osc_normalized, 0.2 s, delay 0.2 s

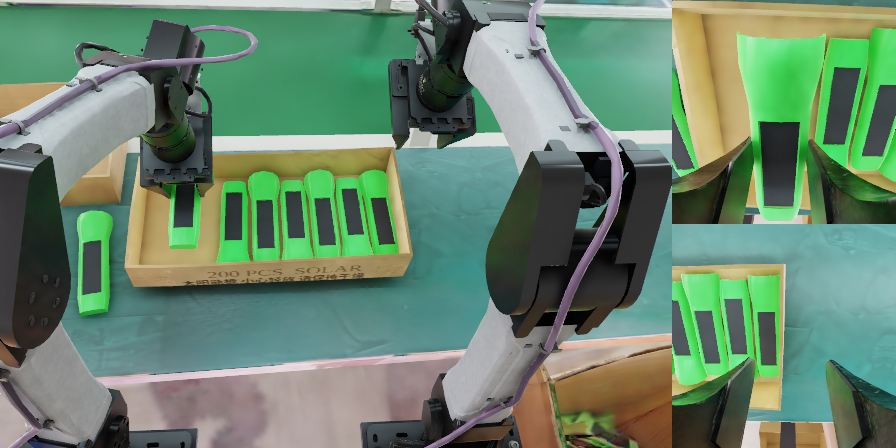R 386 -196 188, 45 2 -89, 3 -100 0, 57. L 349 137 116, 39 1 -92, 4 -100 1, 40. Camera -124 3 718, 56 -11 -82, -6 -99 9

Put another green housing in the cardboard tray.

[0.000, 0.000, 0.000, 0.000, 0.000, 0.000, -0.34, 0.000, -0.008, -0.098, 0.007, 0.044, -0.002, 0.36]
